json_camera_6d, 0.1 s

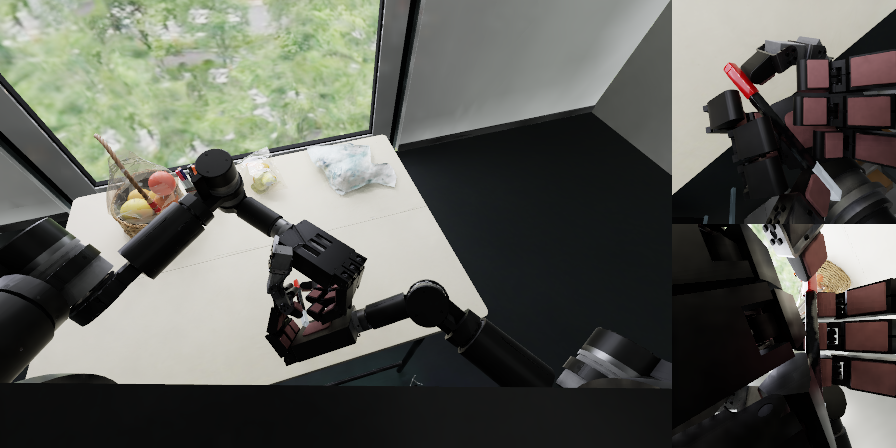R -106 147 737, -51 -22 83, -86 7 -51, 10, tips -20 93 159, -31 116 145, -39 120 108, -34 142 85. L -53 187 651, -5 83 -56, -77 -39 -50, 8, tips -16 -100 158, -22 -118 136, -40 -123 102, -39 -141 77. Base. Camera 863, -1 -59 -81
{"right": {"position": [-0.106, 0.147, 0.737], "rotation": [-0.056, 0.972, 0.228, -0.858, 0.070, -0.509], "gripper": 0.010, "thumb": [-0.020, 0.093, 0.159], "index": [-0.031, 0.116, 0.145], "middle": [-0.039, 0.120, 0.108], "ring": [-0.034, 0.142, 0.085]}, "left": {"position": [-0.053, 0.187, 0.651], "rotation": [0.632, -0.409, -0.658, -0.773, -0.387, -0.502], "gripper": 0.008, "thumb": [-0.016, -0.100, 0.158], "index": [-0.022, -0.118, 0.136], "middle": [-0.040, -0.123, 0.102], "ring": [-0.039, -0.141, 0.077]}, "base": [0.000, 0.000, 0.000]}

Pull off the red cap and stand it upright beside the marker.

{"right": {"position": [-0.107, 0.145, 0.738], "rotation": [-0.056, 0.971, 0.231, -0.857, 0.072, -0.510], "gripper": 0.009, "thumb": [-0.020, 0.093, 0.159], "index": [-0.031, 0.116, 0.145], "middle": [-0.039, 0.120, 0.108], "ring": [-0.035, 0.142, 0.086]}, "left": {"position": [-0.053, 0.187, 0.651], "rotation": [0.633, -0.408, -0.658, -0.773, -0.386, -0.504], "gripper": 0.007, "thumb": [-0.016, -0.100, 0.157], "index": [-0.023, -0.117, 0.136], "middle": [-0.040, -0.123, 0.102], "ring": [-0.039, -0.141, 0.077]}, "base": [0.000, 0.000, 0.000]}
